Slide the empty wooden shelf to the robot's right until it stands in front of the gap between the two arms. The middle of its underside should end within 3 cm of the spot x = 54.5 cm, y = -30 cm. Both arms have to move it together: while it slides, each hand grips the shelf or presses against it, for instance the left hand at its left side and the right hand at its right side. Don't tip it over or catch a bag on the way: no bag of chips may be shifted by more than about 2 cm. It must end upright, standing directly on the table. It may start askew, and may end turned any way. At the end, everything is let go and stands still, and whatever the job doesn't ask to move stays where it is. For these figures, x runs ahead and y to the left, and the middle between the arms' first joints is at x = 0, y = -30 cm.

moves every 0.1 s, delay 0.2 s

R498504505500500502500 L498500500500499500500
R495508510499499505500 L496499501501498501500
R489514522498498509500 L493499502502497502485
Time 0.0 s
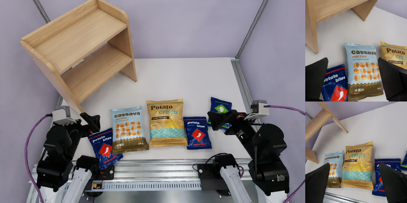C559 R558653332471516594586547519087 L429672338505525597594465504088

R484514531500498513500 L492498503502496503485
R482510535502498515500 L492498503503497503489
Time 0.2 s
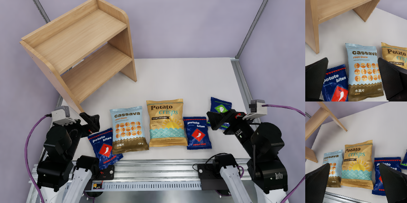C559 R557656334470518594586549518087 L428672338503525597593465506086

R481506539503499516500 L492496503504497503487
R481501542503501517500 L491495504505497504488
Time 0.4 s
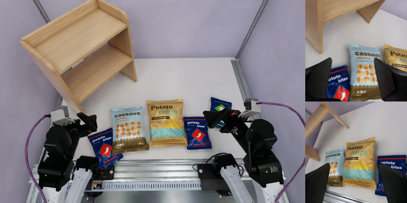C559 R555661337466520592583553519087 L427672338500525597593466509074

R479500544504500517500 L492492504506497504492
R483494532505500514500 L498491504505501504500
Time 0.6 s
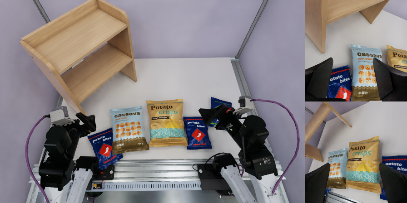C559 R552665342465520591579559517087 L425673338496525597593467513066

R483493531505500514500 L498491504505501504488
R480491531506500514500 L495491505506499504488
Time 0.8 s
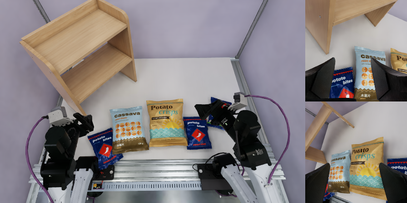C559 R549668348463521591575564516087 L423673339492524597593468516062

R474496536505499515500 L493491506506498504491
R480498528504500512500 L496492505505500504500
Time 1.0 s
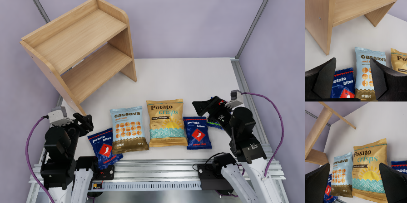C559 R547669352462519591572567516087 L422673339492524597594469516055

R480496528504500513500 L496490505505500504488
R479491528506501514500 L495490505506500505488
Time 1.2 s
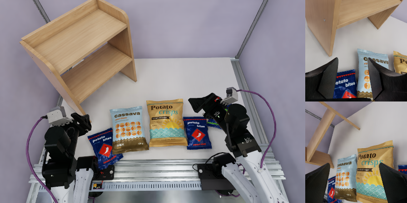C559 R543672357460519590569571515087 L421673339489523597594470518051

R473494533505500516500 L495490506506500505491
R478495527504500512500 L497492505505500504500
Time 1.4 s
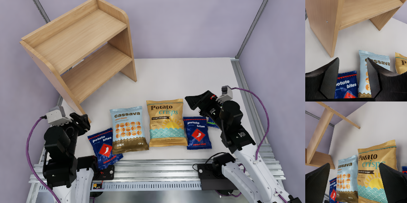C559 R540674361459519589566574514087 L420672340487522597594471520043

R478497526503500513500 L497491505505501504487
R476491526505500514500 L497490505505501505488
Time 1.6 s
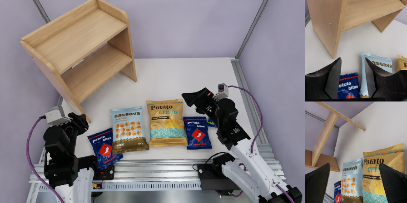C559 R536676366458518589562577514087 L418672340484521596593472522039

R470489529506499516500 L493491506505499505491
R477490522506499513500 L497492506505500505500
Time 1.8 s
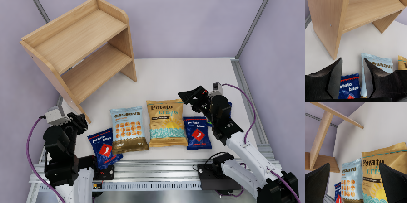C559 R533680370457520588559580511087 L417672340483520597594472522031

R476492522505500513500 L497492506505501505488
R474489522505500514500 L494492506504500505488
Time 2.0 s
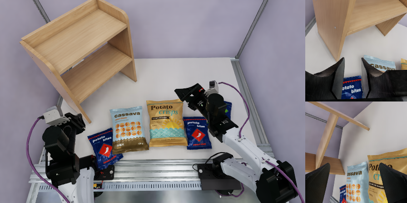C559 R529681374455518588555583511087 L416671341481519596593473524027

R467485526507499516500 L491491506505498506491
R475486521505499513500 L494491506504500505500
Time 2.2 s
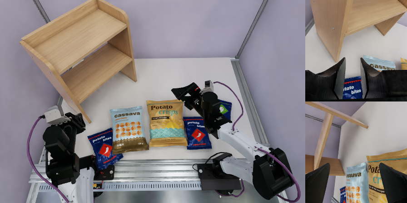C559 R526685377455519587553585509087 L416672341481518597594474523020

R473478523506500514500 L498492507504502505491
R470468525508500515500 L495492507504501505492
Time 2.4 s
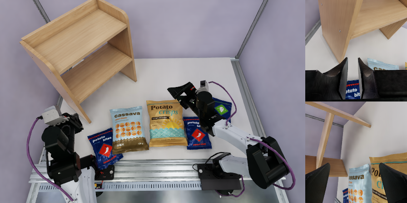C559 R521689380453520586550587506087 L413671341477517596593476527015

R462470530508499516500 L492493508504500505495
R459480530505499516500 L485492511504499507496
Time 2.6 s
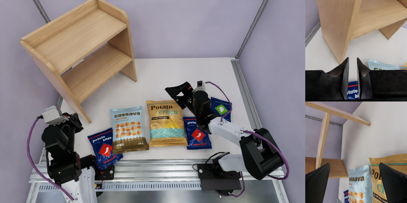C559 R518690383453520586546588505087 L413671342477515596594477526007

R460484528504499516500 L480491515504499509500
R459480527504499517500 L476490518504499511500
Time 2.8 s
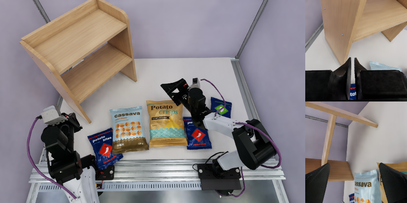C559 R512691387451518585542591506087 L411670342474514596593478528002

R459478526505499517500 L475489521504501512500
R458478526504500517500 L475487522505503513500
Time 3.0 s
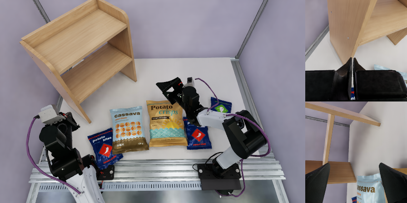C559 R506693391449517584538592504087 L407670343469513594592480533000

R458480525504500516500 L475485522505504513500
R457482524503499515500 L474485522505506513500
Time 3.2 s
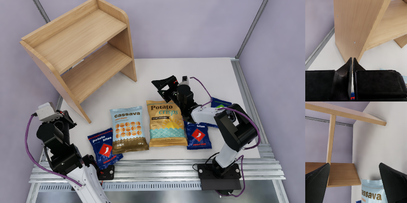C559 R500694395448516584533594503087 L402670346467512594592483535000

R457484523502499515500 L476485523505508513500
R458485522501499515500 L476485523505509513500
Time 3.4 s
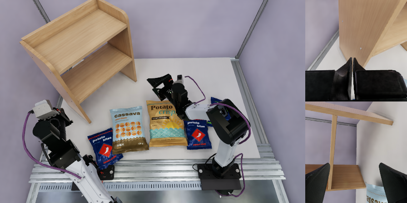C559 R494695399447514584528596502087 L397670348466511593592486536000

R457486521501499514500 L478486525505510512500
R456486520501499514500 L479486526506512512500
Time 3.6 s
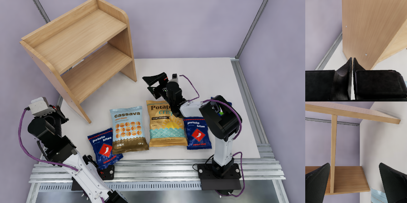C559 R487696402445512583524597501087 L392670351467509594593489534000

R456487519501499513500 L480486526506513511500
R458486518500499512500 L482485525505513511500
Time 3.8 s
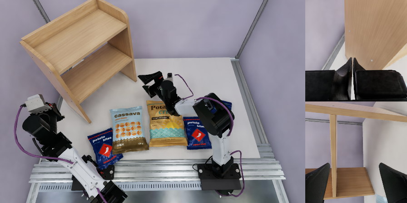C559 R481697406444511582519598500087 L388669355469508595595491531000

R463486516500500511500 L487484523505513510500
R469486513499500509500 L491480520506513510500
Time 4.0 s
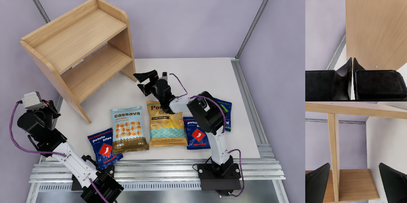C559 R474698409443509582515599499087 L383670358473507596596492527000

R475489510499500507500 L494474516507511511500
R479490508499500506500 L496472513507509511500
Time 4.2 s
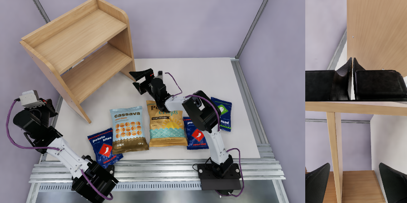C559 R469697411442506581510599499087 L380673362478509597597491523000

R482491507499500505500 L499472510507508510500
R484490505499500504500 L499474509506507509500
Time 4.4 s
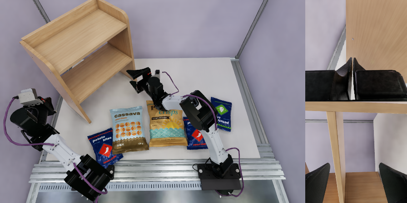C559 R465696413442505581507600499087 L379673364482508598598491519000

R486490504499500503500 L498479508504506507500
R487489503 L498481507504505507500
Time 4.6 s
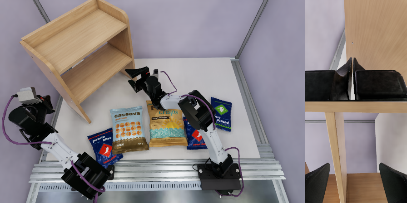C559 R463696414442505581506600498087 L378672366485506599599493516000

R489488502 L499481505504504507500
R490487501 L500482504504504506500
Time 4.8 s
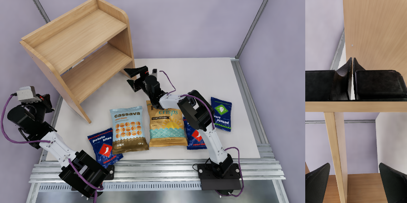C559 R462695415442505581505600498087 L378671367487505599599494513000

R492487500 L500482503503503506500
R493488500 L500483502503503506500
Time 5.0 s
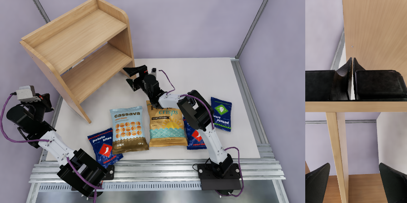C559 R461695416442505581505600497087 L378671367488505599599494512000

R494489500 L500484502503502506500
R494489499 L500485501503502505500
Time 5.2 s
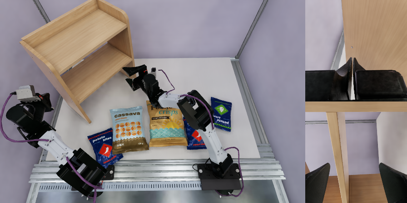C559 R460694416442506581505600497087 L378670368489504599599495512000

R494488499501500503500 L500487501503501505500
R494488499501500503500 L500491501502501503500
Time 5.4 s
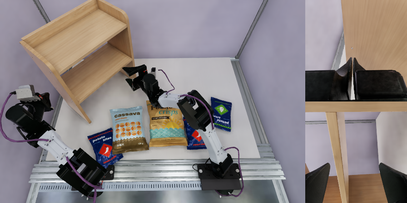C559 R460694416442506581506600496087 L378669368489504599599496511000

R494488499501500503500 L500496500
R495489499501500503500
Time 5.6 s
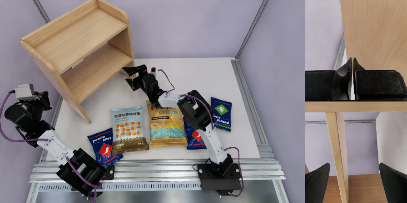C559 R460694416442506581505600496087 L378667368490502599599498510000

R497494499
hold
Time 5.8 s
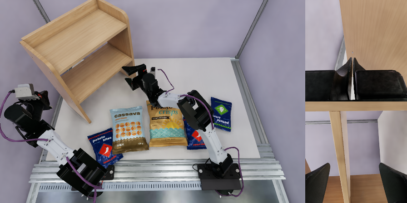C559 R459692416442505581504600497087 L378666368491501600600499509000

hold
hold
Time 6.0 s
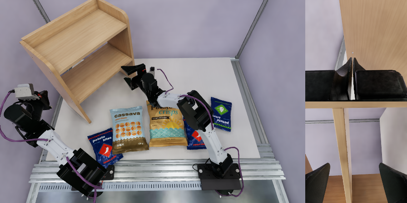C559 R459692416442504581503600497087 L378666368491501600600499509000

R499499503 L500501502
R498498506 L501501504
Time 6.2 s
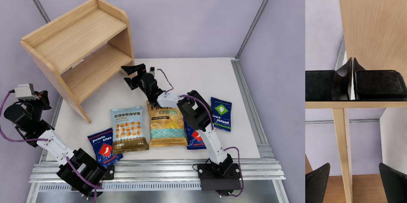C559 R459692416442504581503600497087 L378666368491501600600499509000

R496498508 L501501506
R497501508 L501499506
R497504508 L502499507
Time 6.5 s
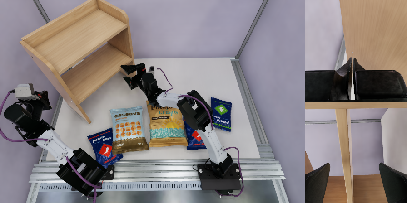C559 R458690416442503581502600498087 L378666368491501600600499509000

R497505509 L502498508
R497504510 L502498508
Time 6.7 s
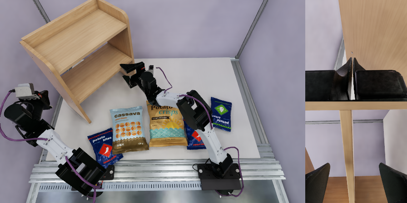C559 R457689417442502581501600498087 L378667369491501600600499509000

R498504510 L501498508
R498504510 L501498508
